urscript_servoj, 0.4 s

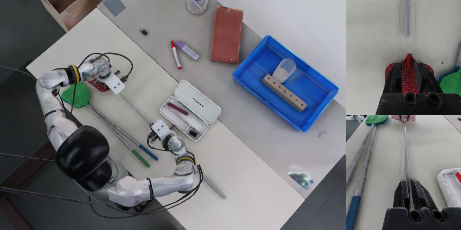R joints -75 -49 121 12 67 -34 23, 252 -12 25, 6 84 -54, 100 -7 0, 6. L joints -59 75 -67 3 -12 15 -68, 263 217 42, -3 -18 -98, -100 6 2, 17. Camera 65 -269 1431, 19 16 -97, 65 -76 1
servoj([-1.3043, -0.8528, 2.1132, 0.2124, 1.1721, -0.5913, 0.3943]) # right
rq_move(237) # right
servoj([-1.0226, 1.3042, -1.1765, 0.0579, -0.2144, 0.2586, -1.1811]) # left
rq_move(202) # left

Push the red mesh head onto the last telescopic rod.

servoj([-1.3042, -0.8517, 2.1132, 0.2124, 1.1724, -0.5915, 0.3944]) # right
rq_move(251) # right
servoj([-1.0283, 1.2944, -1.1675, 0.0290, -0.2210, 0.2960, -1.1685]) # left
rq_move(244) # left
